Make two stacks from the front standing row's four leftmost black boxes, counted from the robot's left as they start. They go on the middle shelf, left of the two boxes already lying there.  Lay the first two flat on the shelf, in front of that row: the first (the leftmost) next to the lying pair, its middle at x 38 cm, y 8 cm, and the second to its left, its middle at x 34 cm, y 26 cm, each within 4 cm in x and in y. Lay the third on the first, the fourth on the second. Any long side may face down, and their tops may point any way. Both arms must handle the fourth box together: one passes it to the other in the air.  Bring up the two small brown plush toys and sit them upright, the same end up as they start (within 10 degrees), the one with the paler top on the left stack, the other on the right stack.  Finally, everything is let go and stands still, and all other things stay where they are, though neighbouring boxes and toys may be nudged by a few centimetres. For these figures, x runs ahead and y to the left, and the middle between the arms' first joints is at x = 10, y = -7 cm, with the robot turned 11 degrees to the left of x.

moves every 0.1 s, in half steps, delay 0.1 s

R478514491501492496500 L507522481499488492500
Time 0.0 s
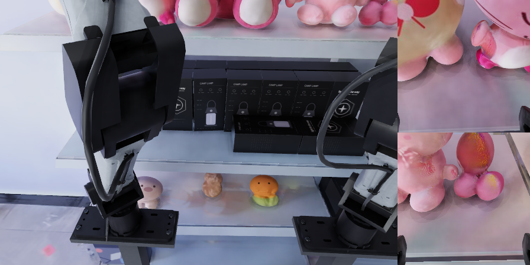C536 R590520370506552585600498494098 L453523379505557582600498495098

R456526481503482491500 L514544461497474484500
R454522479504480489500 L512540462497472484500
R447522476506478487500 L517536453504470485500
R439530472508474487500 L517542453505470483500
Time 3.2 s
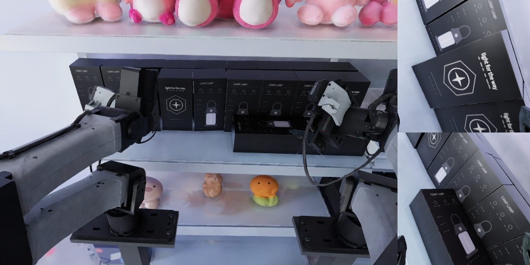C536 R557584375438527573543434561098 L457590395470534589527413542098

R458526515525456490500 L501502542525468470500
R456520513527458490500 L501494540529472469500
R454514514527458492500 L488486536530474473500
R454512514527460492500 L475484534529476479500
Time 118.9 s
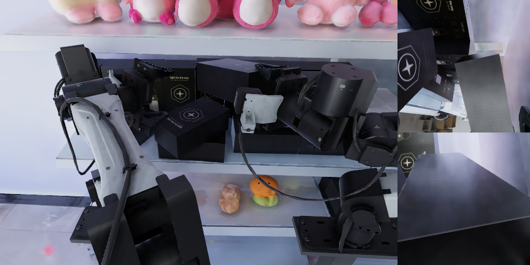C536 R526563373452497588510401502073 L483571376569517570515402509098

R431498509512462502490 L532516495482514464500
R431496511513458504490 L527518502478510467500
R431490513513456506490 L523518506481508469500
R438498516511454506490 L519518507485506472500
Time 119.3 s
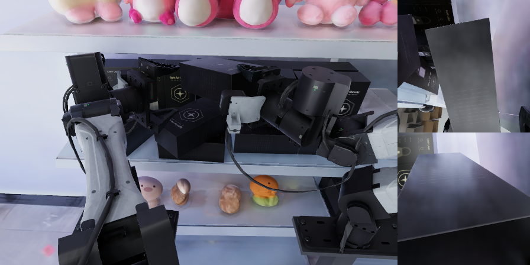C536 R518566379443492582511401498073 L488569377576507565505400506098

R444504517511452506490 L515520508486504476500
R455506509509454507490 L511522506485502480500
R464506500507454507490 L507524505484500486500
R470504491503454508490 L503526504484498490500
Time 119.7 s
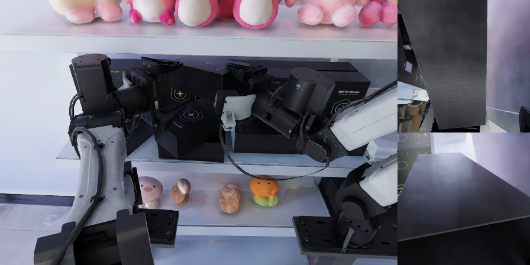C536 R514569386434488574513401496073 L490568378578502563497400507098

R478498489503454508490 L501524504489498494500
R488496486503454508490 L500524502491500495500
R493492485504454510490 L500524502491500495500
R503492483501456508490 L502518502493500497500
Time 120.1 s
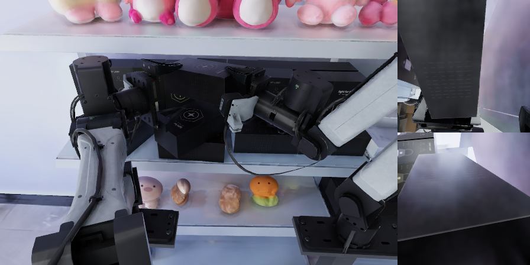C536 R515571389425485564516401496073 L490570378578503563495401511098

R509494480499456506490 L502510502
R517488477499456506490 L500504500
R522484474499458506490
R521486468497460505490
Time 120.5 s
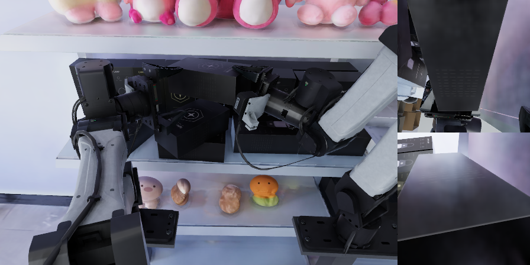C536 R520571390418483555519402498073 L490571378578503563494401513098

R517488465496464503490
R513490466498468502490
R505492471498474500490
R506498477496480501490
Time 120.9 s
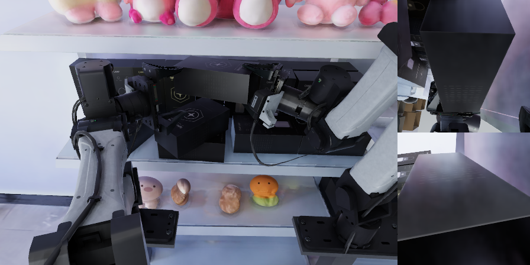C536 R524569388413482545521402500073 L490571378578503563494401512098

R508500485494486499490
R513500490494490501490
R515500491494492501490
R517500491494492501490
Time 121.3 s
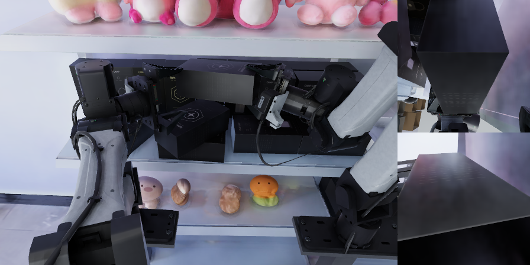C536 R526570387411483543520402502073 L490571378578503563494401512098

R513502492494492501490
R507500491496492501490
R500500490496492501490
R500500490496494501490
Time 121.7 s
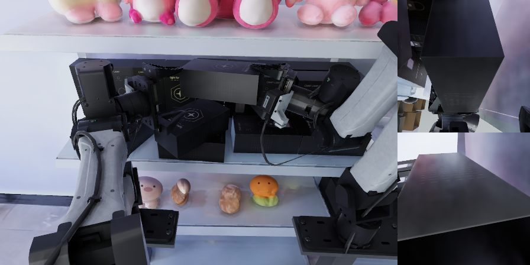C536 R528570387411483542520402503073 L490571378578503563494401512098

R501498492
R501498494
R501496494
R501496496
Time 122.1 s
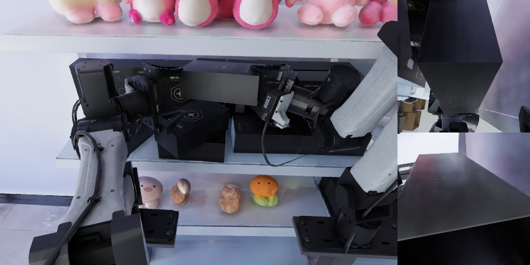C536 R528570387410484541520402505073 L490571378578503563494401512098

R499496496
R500496498
R500496498
R500496498
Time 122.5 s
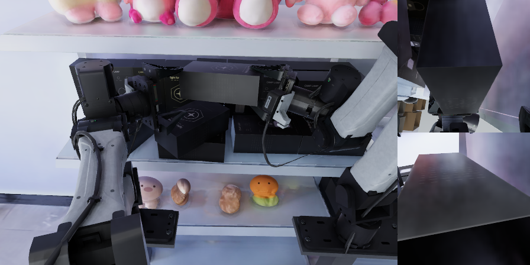C536 R528570386410484540520402506073 L490571378578503563494401512098

hold
hold
hold
hold
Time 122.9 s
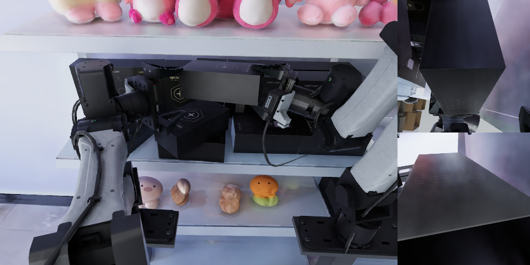C536 R528570386410483540521402505073 L490571378578503563494401512098

R479500483500490500490
R458500466500482500490
R448500456500476500490
R448500452500474500490
R454500455500476500490
R454500453500476500490
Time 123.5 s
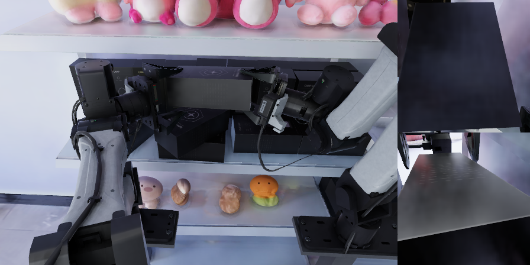C536 R519570379405484528520402508073 L490571378578503563494401512098

R468500467500484500490
R483500481500490500490
R493498493 L500500500500500500460
R495498495 L500500500500500500460
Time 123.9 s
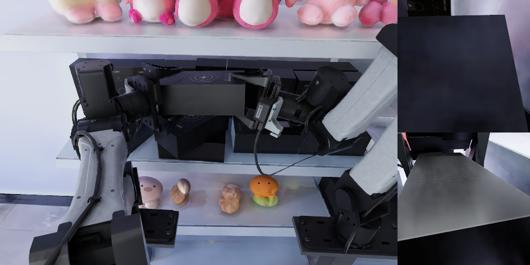C536 R516570375404484522519402510073 L490571378578503563494401512078

R495498495 L500500500500500500472
R493500495 L502496500502500500486
R493500495 L502496500502502500486
R495500495 L502496500502502500486
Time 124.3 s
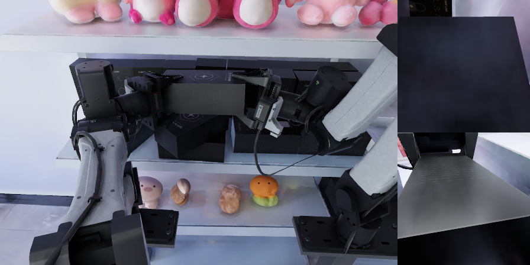C536 R516570375404483522519402509072 L490572378578503563494401513065

R495500495 L502496498
R495500495 L502496498
R495500495 L502496498
R495500495 L502496500
R495500495 L502496500
R495500495 L502496500
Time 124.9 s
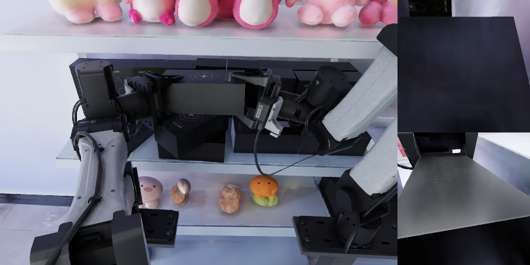C536 R516570375404483522519402509072 L490572378578503563494401512065

R495512493496496499526 L502488498
R494524489491494495526 L503480495504502501490
R494526491489494496520 L503480495
R500528498489498494500 L503478495506502501490
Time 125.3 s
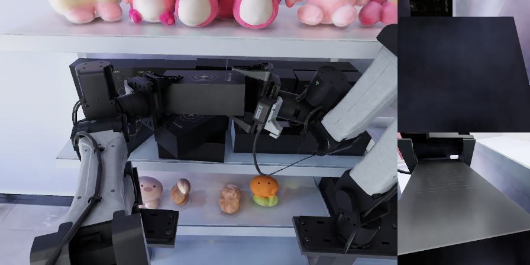C536 R515569374404482520520402508097 L490572378578503563494401513065

R522528523489508494500 L503476495506502501490
R544528546489520494500 L503478495506502501490
R543526542489518496500 L503476495506502501490
R550526545489522496500 L503478495506502501490
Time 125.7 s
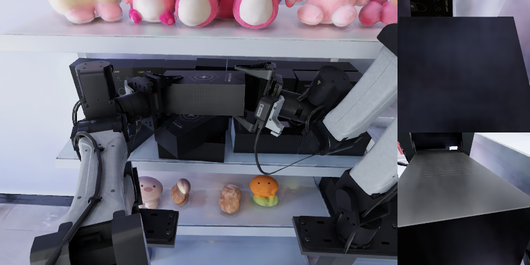C536 R519569378405483527520402508097 L490572378578503563494401513065

R554526544491522495500 L503478495506502501490
R554526544491522495500 L503478495506502501490
R549522537491520497500 L502482498
R541518530493516497500 L502486498504500499490
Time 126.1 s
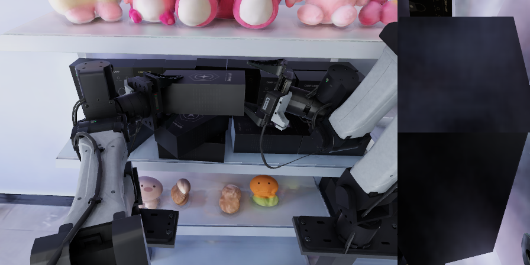C536 R526569384409483538521402505097 L490571378578503563494401512065

R537516526493514497500 L500492500
R532514523495512497500 L500496500500500500490
R528512520496512499500 L500500502
R525514518496510499500 L500502502
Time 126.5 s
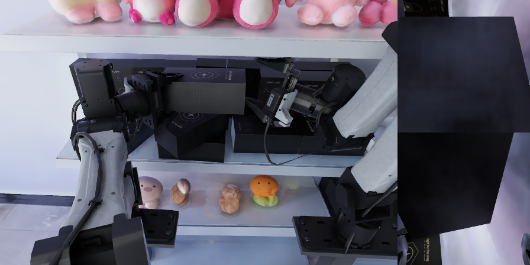C536 R530569387411482543521402503097 L490571378577502563494401511065

R526512520496510499500 L498504502
R526512522496512499500 L498504502496500499490
R526512522494512499500 L498506502
R524512520494510499500 L500506502
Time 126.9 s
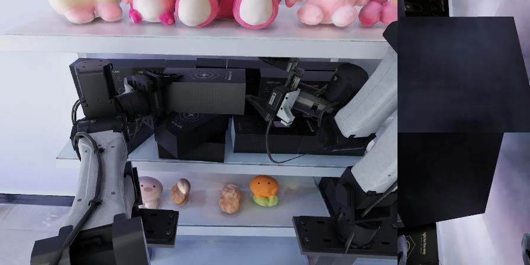C536 R532568388413481545522402502097 L490571378577502563494401511065

R519512517494508499500 L500506502
R517514516494508499500 L500506502
R515514516494506499500 L500506502
R515514516494506499500
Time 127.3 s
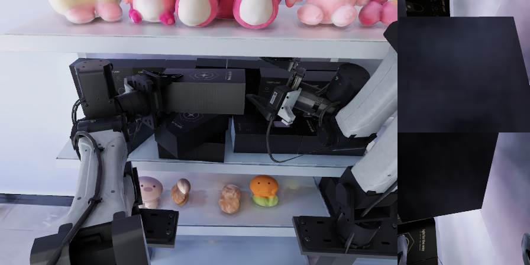C536 R532568389413481546522402501097 L490571378577503563494401512065

R515514516494506499500
R510514511494504499500
R506514509494502499500
R503512506
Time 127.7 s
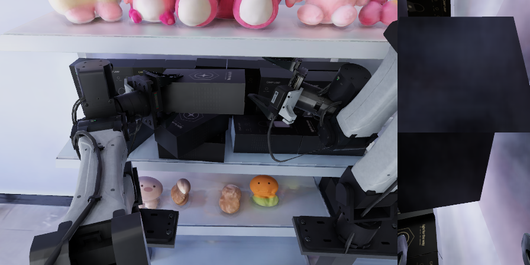C536 R534569390414482548522402502097 L490571378578503563494401512065

R501506504
hold
hold
hold
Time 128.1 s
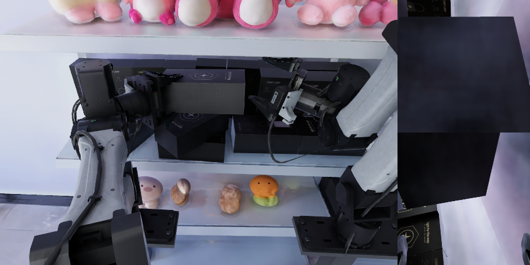C536 R534570390414483549521402504097 L490571378577503563494401512065

hold
R500500500 L477506518496486501490
L452510538494472501490
L452508540494472503490
L446506539497470505490
